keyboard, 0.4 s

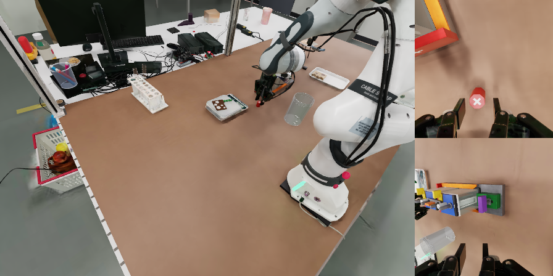R 653 442 1199, -32 78 -54, 61 61 51, 27. L 337 632 850, -1 100 0, 43 1 -90, 42. Camera 672, 6 75 66, 100 -8 0

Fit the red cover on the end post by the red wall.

L> d1 f6 s2
